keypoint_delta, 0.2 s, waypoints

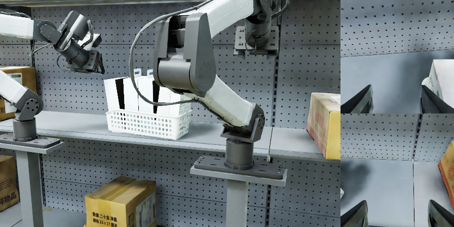R 230 41 967, 19 50 84, 97 0 -22, 60. L -253 103 1202, 30 48 82, 93 3 -36, 50. Camera 305, 0 21 98, 100 0 0

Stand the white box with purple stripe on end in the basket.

R500500500496500501505500499 L502501501501503496511502498
